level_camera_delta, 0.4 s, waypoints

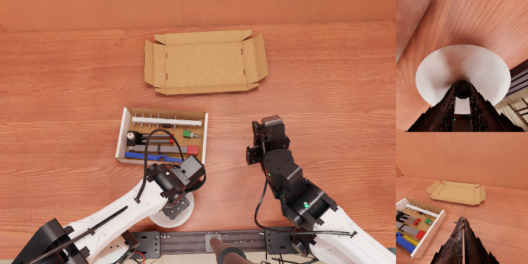R 142 684 249, -22 33 92, 97 -1 24, 0. L -90 827 73, -6 100 -6, 68 0 -73, 21. Camera 885, -1 95 33, 100 1 0

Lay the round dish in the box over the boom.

R500500500500500500500 L514418542506486494479
